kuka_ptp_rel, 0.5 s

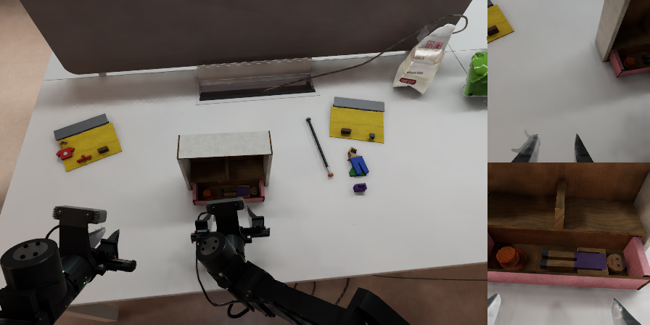R joints 48 127 73 21 43 24, 442 18 48, 91 0 -42, 0 -100 0, 80. L joints -6 69 46 -14 2 4, 363 247 171, 77 -17 -62, -21 -98 0, 25. Camera 164 0 748, 51 -3 -86, -6 -100 0

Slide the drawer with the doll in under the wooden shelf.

R: PTP_REL {A1 -1.89, A2 5.23, A3 3.93, A4 2.39, A5 -1.66, A6 -1.40}
R: GRIP(80.3)
L: GRIP(25.6)
